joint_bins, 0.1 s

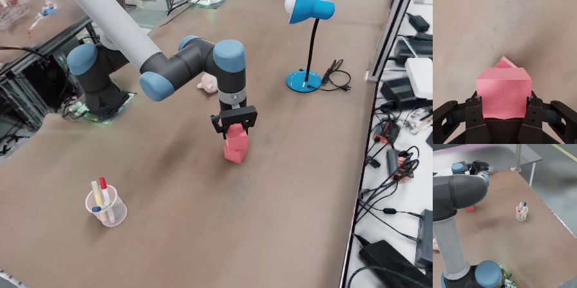R joints -198 -64 98 -123 -90 38, 621 -60 102, -1 0 -100, -83 -56 1, 47. Camera 882 -603 762, -34 56 -76, 90 42 -11

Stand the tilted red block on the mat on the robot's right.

128 128 128 128 128 128 22
